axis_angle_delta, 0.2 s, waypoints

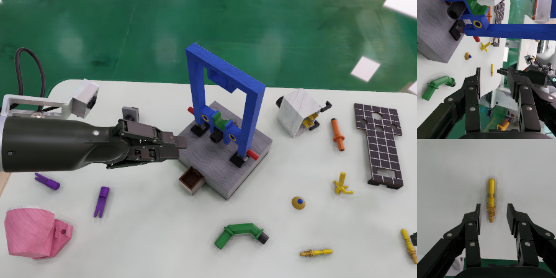R 323 -445 58, 0 1 -100, 1 -100 -1, 34. L 439 69 256, 23 -84 -49, 9 -48 87, 34. Camera 238 -3 651, 49 4 -87, 2 -100 -3

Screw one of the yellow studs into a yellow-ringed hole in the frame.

right position: 0.0 -0.1 0.0; rotation: 0.30 -0.95 0.00 0.3; gripper: 3.5
left position: -1.4 -0.2 1.5; rotation: -0.33 0.87 0.36 17.6; gripper: 3.5
